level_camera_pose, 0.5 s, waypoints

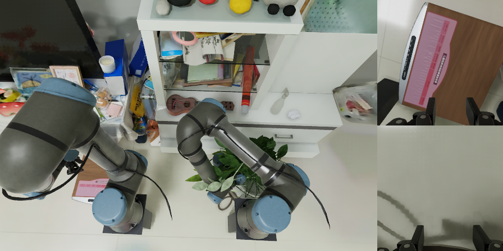R 229 1390 308, 19 96 -20, 4 20 98, 60. L -529 1027 317, 12 99 -3, -28 6 96, 40. Camera 1426, 0 88 47, 100 0 0
R557847327519596480504520598060 L368757329512599497472506596040

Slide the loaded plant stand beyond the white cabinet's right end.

R567848326520596479504520598060
